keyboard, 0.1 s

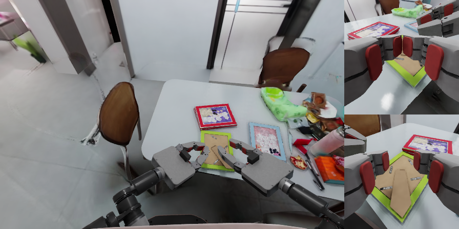R 241 700 367, -47 44 77, 86 2 51, 57. L 144 699 358, 73 38 57, 61 2 -79, 12. Base. Camera 813, -1 78 62, 100 1 0

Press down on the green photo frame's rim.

R> f6 z3 L> f7
